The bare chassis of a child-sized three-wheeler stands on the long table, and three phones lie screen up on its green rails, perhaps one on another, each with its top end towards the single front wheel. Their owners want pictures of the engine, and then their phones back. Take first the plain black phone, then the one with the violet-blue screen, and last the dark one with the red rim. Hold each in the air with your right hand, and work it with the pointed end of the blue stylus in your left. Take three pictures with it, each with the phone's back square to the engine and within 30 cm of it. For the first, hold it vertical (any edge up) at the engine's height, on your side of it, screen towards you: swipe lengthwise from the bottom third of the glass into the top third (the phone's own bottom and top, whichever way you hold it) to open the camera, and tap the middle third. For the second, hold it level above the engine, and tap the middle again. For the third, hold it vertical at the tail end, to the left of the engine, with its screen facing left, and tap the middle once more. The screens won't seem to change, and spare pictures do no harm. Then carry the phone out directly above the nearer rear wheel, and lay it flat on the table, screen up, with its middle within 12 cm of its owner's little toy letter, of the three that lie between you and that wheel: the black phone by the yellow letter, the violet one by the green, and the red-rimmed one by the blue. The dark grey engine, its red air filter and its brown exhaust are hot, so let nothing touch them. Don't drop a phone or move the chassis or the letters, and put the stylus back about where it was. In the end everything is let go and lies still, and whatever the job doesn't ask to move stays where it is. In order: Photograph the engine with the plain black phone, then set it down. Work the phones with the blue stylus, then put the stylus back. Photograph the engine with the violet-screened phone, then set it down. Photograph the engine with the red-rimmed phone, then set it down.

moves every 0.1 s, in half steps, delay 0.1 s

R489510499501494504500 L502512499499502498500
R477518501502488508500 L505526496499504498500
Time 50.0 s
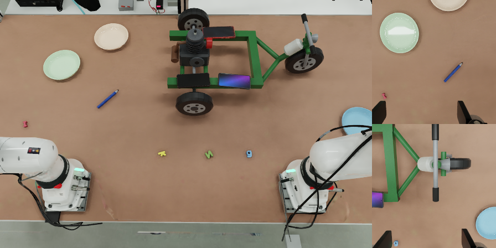C567 R635634415499600493600501502090e632587305 L373634413496600496600504500088e369587299

R448542500506474519500 L510558493497512497500
R420562500509460529500 L517584488496518495500
R393586494513448540500 L524616478497524490500
R378600484516440545500 L530634470496528489500
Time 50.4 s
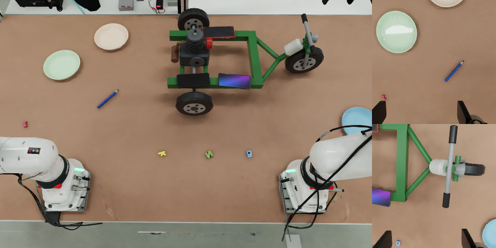C567 R625642418489599493598512517090e632587305 L374645413496600493600504494088e369587299

R368606474521436548500 L531644459498530488500
R366606468524436549500 L531644451500530487500
R365606465528438548500 L531642446504530486500
R367604464529442547500 L531638444504530486500
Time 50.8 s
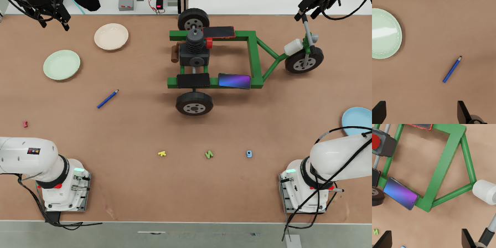C567 R607658417469595494584530545090e631586303 L378666411499600491598500481088e369587298

R369604463533444546500 L531638444506528486500
R371602463533446544500 L529638447506528486500
R371600463537448543500 L530638449506528486467
R372600465536450541500 L530638449506528486467
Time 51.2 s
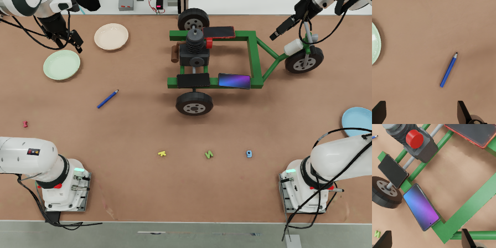C567 R587675414449586495558539571090e631586302 L382689405502600491594495467088e369587296

R373602468537454539500 L531636451508528485468
R372606473539456536500 L531638453508526487484
R373608477539458532500 L529638453509526489500
R375608476539460530500 L529636451512526490500
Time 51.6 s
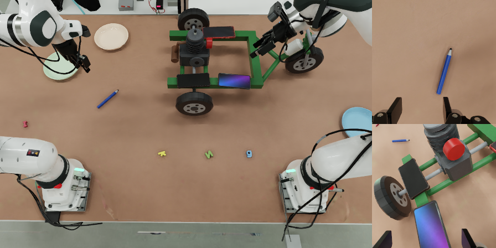C567 R567690408433574495531533589090e628587306 L386710398507600493588491454055e369587297

R380604477538464528500 L526630450514524491500
R385600479537466526500 L523622447515524493500
R396590482536472522500 L518606442518520497500
R403582484536476520500 L513594441518520498500
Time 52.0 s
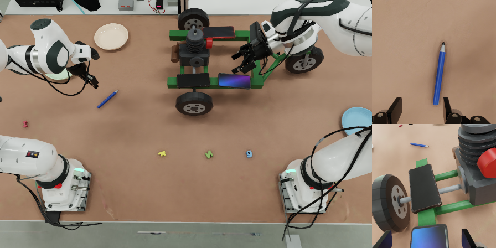C567 R547708402423564494507517598090e622590316 L390732390509600500581493442055e370587302

R419566488530480516500 L510574445519516500500
R431554492528484514500 L507560450517514501500
R448534502522490510500 L507540462513510502500
R459520509517494507500 L506526473511508501500
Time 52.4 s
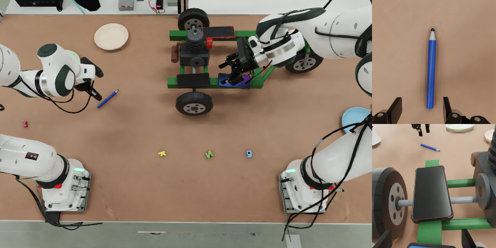C567 R538717398420559494497507600090e618593323 L390742383508599507577498436055e371588305

R473508513512496505500 L504514486508506500500
R479500515509498503500 L505506494506504498500
R486498515508500504500 L503502497
R488498514508502504500
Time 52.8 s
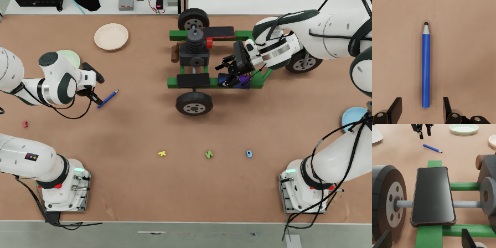C567 R535719398419558494494503600090e617595325 L391744380508599510576500435055e371588306

R487498512505502503500
R489500512
R490500509
R492502509
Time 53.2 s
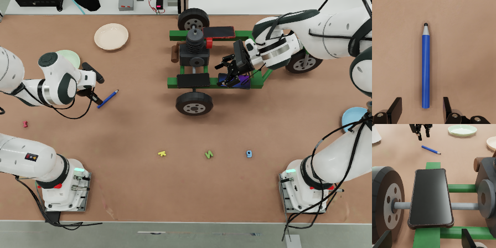C567 R534719399418557495495501600090e617595325 L391744381509599510575500434055e371588306

R495502506
R497502503
hold
hold
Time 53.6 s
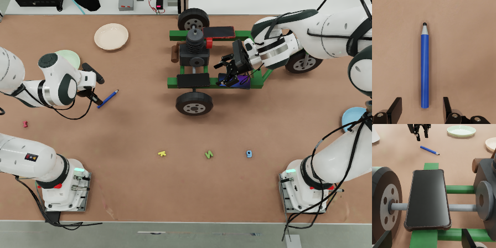C567 R533719400418557496495500600090e616595326 L391744380509599511575500434055e372588306

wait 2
R474500498500498500500 L501510502
R446502496500496500500 L501520502
R449502497 L501520502
R442508497 L503528501
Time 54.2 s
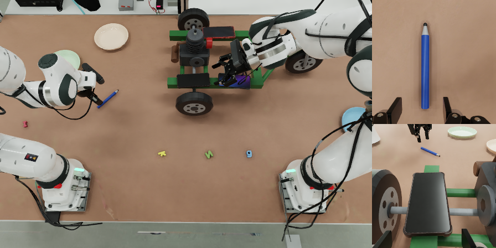C567 R528719399418557495493499600090e615596327 L391745380509599511575500434055e372588307

R445512498 L503530503
R459510502 L504526505
R463512501 L505528509
R468512504 L508526512
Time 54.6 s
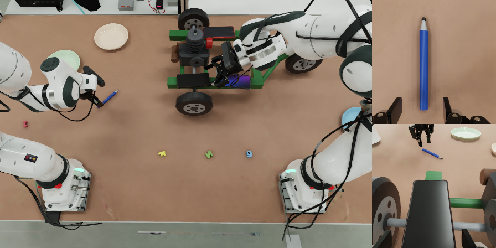C567 R521720398418557494492499600090e612597329 L390749379509599511575501434055e373590311

R476510503 L509522514
R480512504 L509522516
R484514503 L510522518
R487512504 L507520517
